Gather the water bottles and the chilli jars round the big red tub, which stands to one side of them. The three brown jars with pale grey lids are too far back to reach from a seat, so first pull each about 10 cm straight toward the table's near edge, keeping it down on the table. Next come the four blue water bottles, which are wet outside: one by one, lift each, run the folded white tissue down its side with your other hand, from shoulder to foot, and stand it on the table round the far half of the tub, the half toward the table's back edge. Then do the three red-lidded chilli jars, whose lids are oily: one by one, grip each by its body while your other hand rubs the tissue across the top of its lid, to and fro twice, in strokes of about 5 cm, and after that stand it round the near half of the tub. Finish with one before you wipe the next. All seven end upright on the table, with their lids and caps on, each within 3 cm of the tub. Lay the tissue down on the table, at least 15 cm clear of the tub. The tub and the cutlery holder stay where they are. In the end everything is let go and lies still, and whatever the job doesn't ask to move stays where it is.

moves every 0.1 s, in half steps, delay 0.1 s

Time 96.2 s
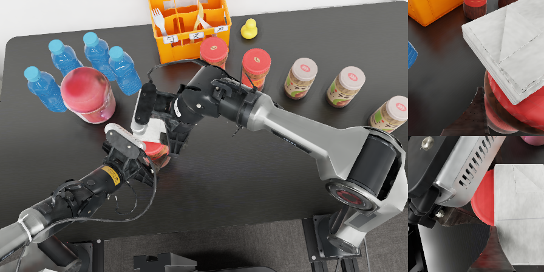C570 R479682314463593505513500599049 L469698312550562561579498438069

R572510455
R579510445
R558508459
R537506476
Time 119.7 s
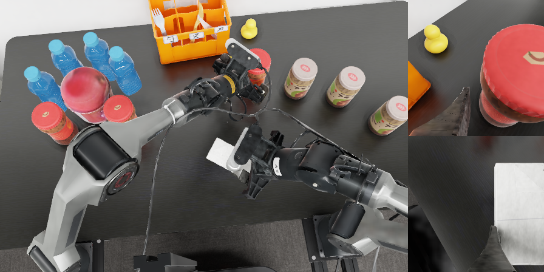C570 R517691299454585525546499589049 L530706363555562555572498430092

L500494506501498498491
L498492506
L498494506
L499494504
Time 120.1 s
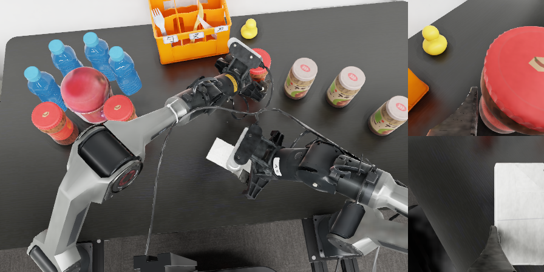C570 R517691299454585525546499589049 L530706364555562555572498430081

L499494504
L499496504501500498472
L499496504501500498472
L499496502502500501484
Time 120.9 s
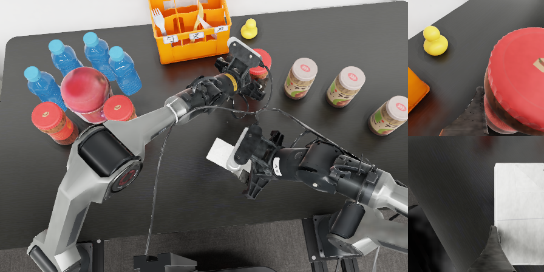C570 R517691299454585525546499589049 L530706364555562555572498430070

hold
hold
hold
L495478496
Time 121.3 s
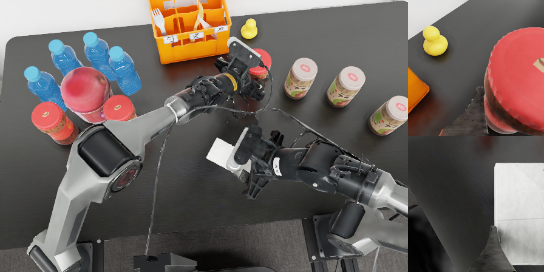C570 R517691299454585525546499589049 L530706364556562555572498430070

L490458493
L465438479500498500490
L443418468
L409412454506494495490
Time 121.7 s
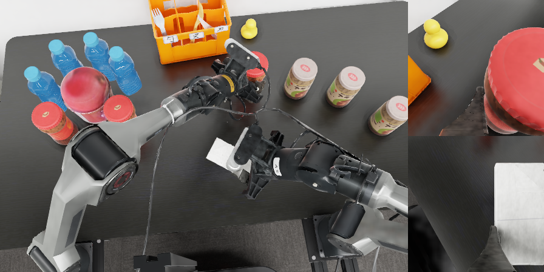C570 R517691299454585525546499589049 L527705360554566553572498430070

L385412446509490492490
L369430437511488493490
L365446434511486491490
L373462424511488491490
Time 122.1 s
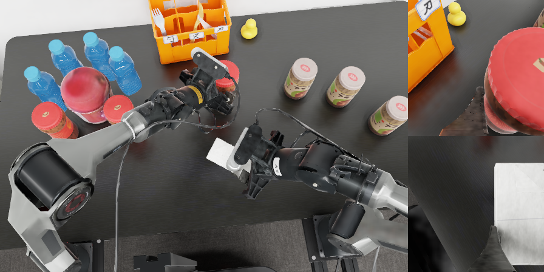C570 R517691299454585525546499589049 L509698351551567554575498433070

L380470414511490491490
R482478503495492494490 L395480399511496493490
R465458506493482488490 L408488389511500493490
R440436511490464472490 L430496385511506493490
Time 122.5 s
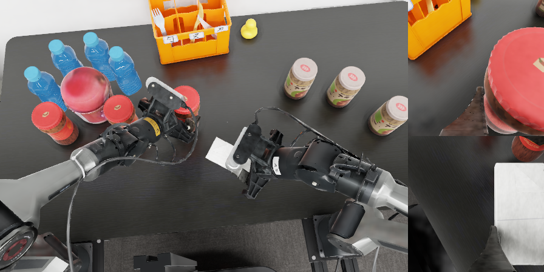C570 R516689300454586524544499590049 L485698332547567557578498438070

R428430512484452462490 L447500386511510491490
R431446508485458466490 L473496410511514493490
R441466503489468476490 L491492434511514493490
R466486496492482485490 L505484470511510493490
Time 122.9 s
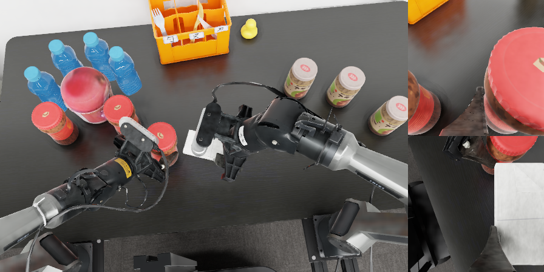C570 R505678303465593511524497597049 L473701313550567556576498435070

R483498493494492492490 L511478491511506491490
R496502493497496497490 L513476504511504491490
R497502495 L515474507511502493490
L515476507509502492490
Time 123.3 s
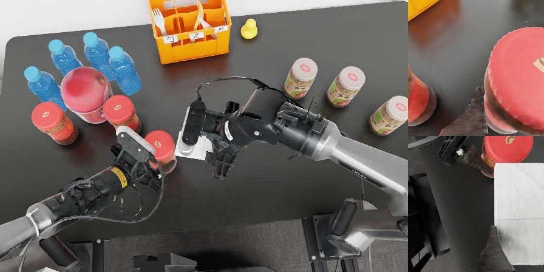C570 R502677303469595508520498598049 L473702309551566555574498433070

L513478506508502494490
L510482507506502493490
L508486507506500495490
L505490504
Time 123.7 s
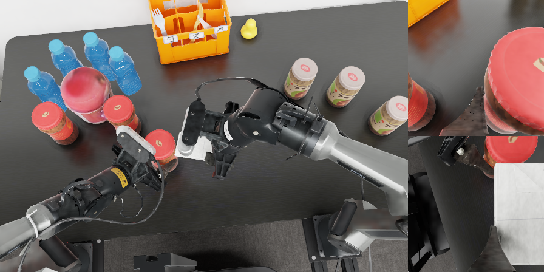C570 R502677303469595508519498598049 L474700310553563556574498433070

L503494503
L501496502
hold
hold
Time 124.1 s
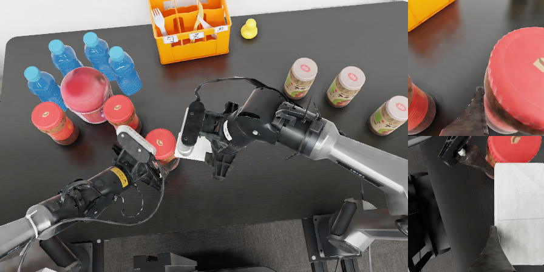C570 R501677303469595507519499598049 L474699310554562557574499433070

hold
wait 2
R482514503
R463528505
R463538505
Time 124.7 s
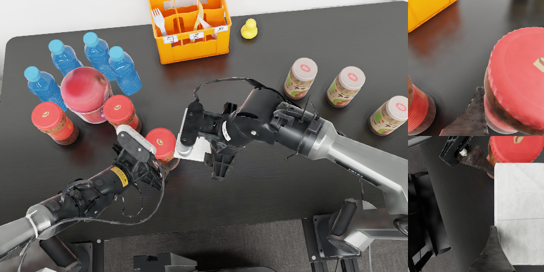C570 R500678302470595506518499598049 L474699310554562558574498433070

R470538508
R465524525
R456514543
R446510555
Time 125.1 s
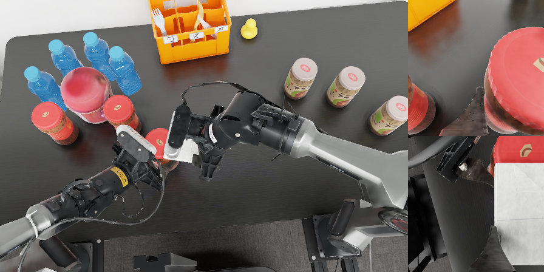C570 R494682304469595506518499598049 L474699310553562557574498433070

R442508560
R463508545
R483508528
R521510492
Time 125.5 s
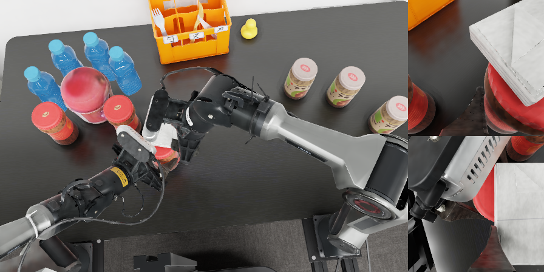C570 R485683311468594507518499598049 L474699310553562557574498433070

R550510467
R570512448
R577512440497502495490
R556510454
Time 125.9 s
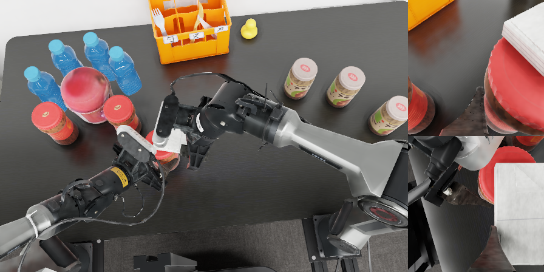C570 R489683308467594507518499598049 L474699310554562557574498433070

R537510474
R499508510
R471508535
R450506554
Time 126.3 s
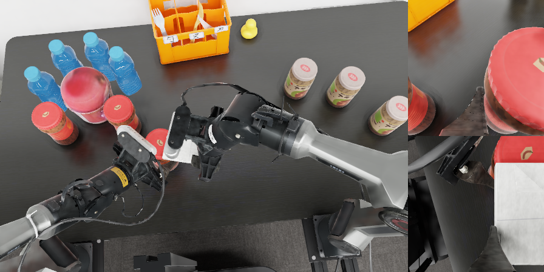C570 R494683304468594506518500598049 L474699310554562557574499432070

R445508563
R465508548
R483508528
R521510492
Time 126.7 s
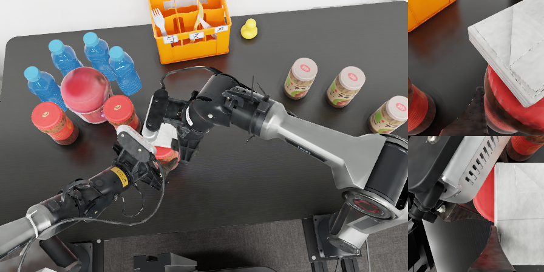C570 R485683312468594507518499598049 L474699310554562557574499433070

R550510467
R570512448
R577512440
R558512455
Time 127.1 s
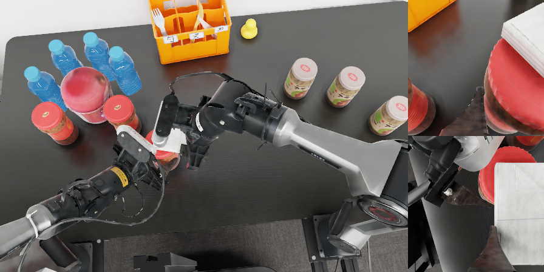C570 R491683307468594506518500598049 L475699310554562557574498433070

R537512474
R517490493
R508470502
R508472502
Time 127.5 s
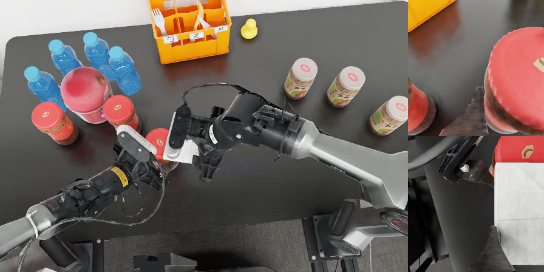C570 R495682303468595505518501598049 L475699310554562558574499433070

R503480505
R505496506 L499506498
R505500506 L499506498
R505500506 L499504498
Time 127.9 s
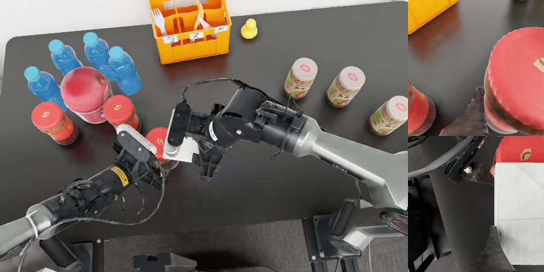C570 R495679303469595505518501598049 L475698310554561558574499433070

R505500506 L499504498
R503500503 L499504498
L499504498
L499504498
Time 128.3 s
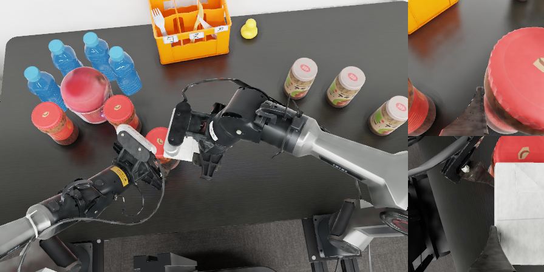C570 R496679303469595506519500598049 L475698310554561558574498433070

L499504498
L499504498
L499504498
L499504498
R528506496500504500490 L473500494498496501490
R557512492501510502490 L447496490498490501490
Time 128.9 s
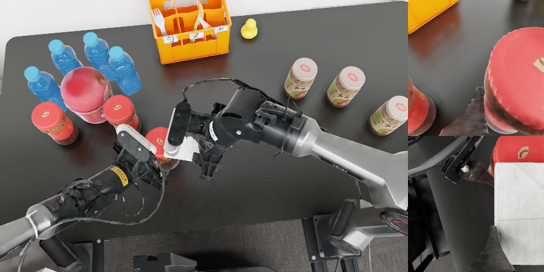C570 R496679303470595506519500598049 L475698310554561558574498433070

R571564488502516507490 L398490490498472501490
R569608494503524511490 L364488492498458501490
R549648498505522512490 L342492511498440501490
R529660500505518512490 L338498526496430501490
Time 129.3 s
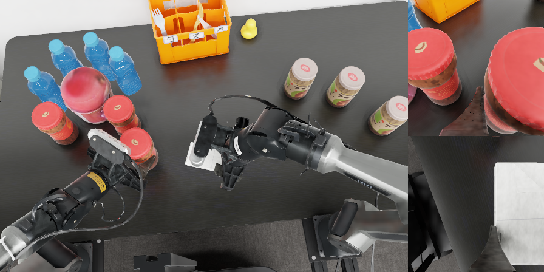C570 R508691300469595508526500597049 L459696310544561566584499446070

R511638503505510510490 L355510546498432501490
R502618507503506509490 L374520558498440499490
R498590508502504507490 L409532554500456500490
R498572508503504505490 L434540547502468499490
